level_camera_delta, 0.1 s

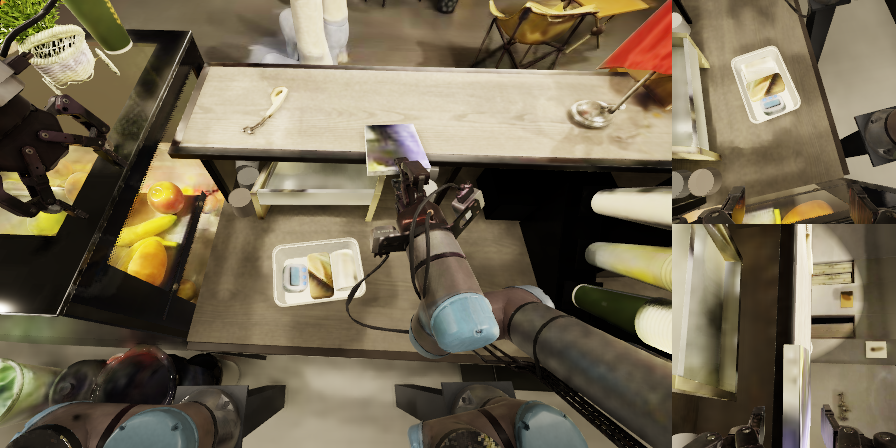R 126 435 340, -12 21 97, -2 -98 21, 48. L -328 329 225, 28 96 -7, -25 0 -97, 83. Camera 747, 0 89 46, 100 0 0

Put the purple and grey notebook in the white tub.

R499504516500500500460 L500500500500500500499
